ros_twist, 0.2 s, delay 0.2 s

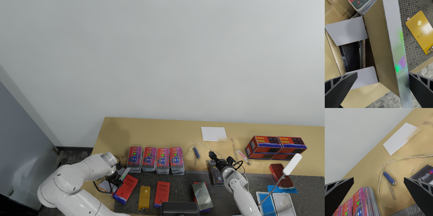R 478 -289 221, 84 15 -51, -26 -72 -64, 89. L 314 352 170, -1 -1 -100, -62 -78 1, 89. Camera -74 69 1292, 68 0 -74, 3 -100 2

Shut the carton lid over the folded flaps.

right_twist: {linear: {x: 0.000, y: 0.000, z: 0.000}, angular: {x: 0.00, y: 0.00, z: 0.00}}
right_gripper: {position: 0.090}
left_twist: {linear: {x: 0.050, y: 0.080, z: 0.013}, angular: {x: 0.00, y: 0.00, z: 0.00}}
left_gripper: {position: 0.090}
